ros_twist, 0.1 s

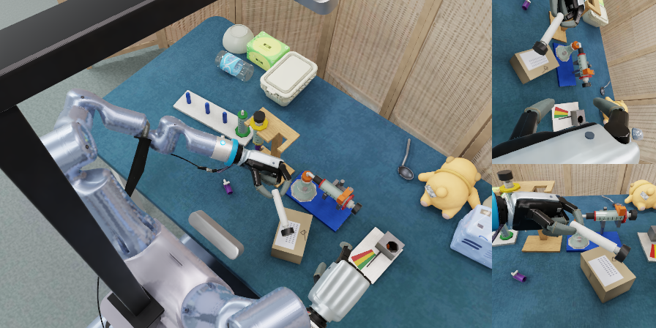R 257 -221 254, 65 45 -61, 73 -15 67, 54, tips 3 62 133, 5 137 141, -7 87 84, -25 86 81, -44 91 80. L 319 -15 172, -50 -84 -22, 86 -47 -18, 17, tips -1 73 134, 1 115 142, 11 83 87, 29 84 82, 48 90 80. Camera -112 -302 1196, 38 34 -86, 67 -74 0

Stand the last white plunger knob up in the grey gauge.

right_twist: {linear: {x: 0.000, y: 0.000, z: 0.000}, angular: {x: 0.00, y: 0.00, z: 0.00}}
right_gripper: {position: 0.052}
right_thumb: {thumb_x: 0.000, thumb_y: 0.000, thumb_z: 0.000}
right_index: {index_x: 0.000, index_y: 0.000, index_z: 0.000}
right_middle: {middle_x: 0.000, middle_y: 0.000, middle_z: 0.000}
right_ring: {ring_x: 0.000, ring_y: 0.000, ring_z: 0.000}
right_little: {little_x: 0.000, little_y: 0.000, little_z: 0.000}
left_twist: {linear: {x: -0.011, y: -0.063, z: 0.020}, angular: {x: -0.20, y: 0.12, z: -0.05}}
left_gripper: {position: 0.000}
left_thumb: {thumb_x: 0.000, thumb_y: 0.000, thumb_z: 0.000}
left_index: {index_x: 0.000, index_y: 0.000, index_z: 0.000}
left_middle: {middle_x: 0.000, middle_y: 0.000, middle_z: 0.000}
left_ring: {ring_x: 0.000, ring_y: 0.000, ring_z: 0.000}
left_little: {little_x: 0.000, little_y: 0.000, little_z: 0.000}
